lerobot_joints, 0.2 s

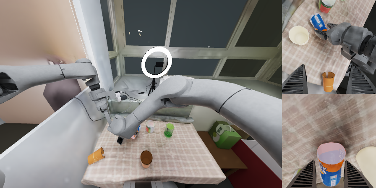R joints 42 15 -130 -94 1 -57 59, 476 65 43, 49 -21 -85, 49 87 7, 76. L joints -46 62 96 -108 -34 74 -78, 420 220 222, -21 -26 -94, -83 -46 31, 119. Base. Camera 37 24 668, 86 -2 -50, -1 -100 2
{"right_j1.pos": 42.0, "right_j2.pos": 14.8, "right_j3.pos": -129.7, "right_j4.pos": -93.8, "right_j5.pos": 1.5, "right_j6.pos": -57.1, "right_j7.pos": 59.1, "right_grip.pos": 63, "left_j1.pos": -46.4, "left_j2.pos": 62.1, "left_j3.pos": 95.8, "left_j4.pos": -107.7, "left_j5.pos": -33.6, "left_j6.pos": 74.3, "left_j7.pos": -78.1, "left_grip.pos": 99, "forward.pos": 0.0, "left.pos": 0.0, "turn_left.pos": 0.0}

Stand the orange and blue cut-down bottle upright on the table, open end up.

{"right_j1.pos": 41.1, "right_j2.pos": 14.9, "right_j3.pos": -129.8, "right_j4.pos": -93.4, "right_j5.pos": -0.5, "right_j6.pos": -57.2, "right_j7.pos": 60.0, "right_grip.pos": 65, "left_j1.pos": -46.4, "left_j2.pos": 62.1, "left_j3.pos": 95.8, "left_j4.pos": -107.7, "left_j5.pos": -33.6, "left_j6.pos": 74.3, "left_j7.pos": -78.1, "left_grip.pos": 99, "forward.pos": 0.0, "left.pos": 0.0, "turn_left.pos": 0.0}
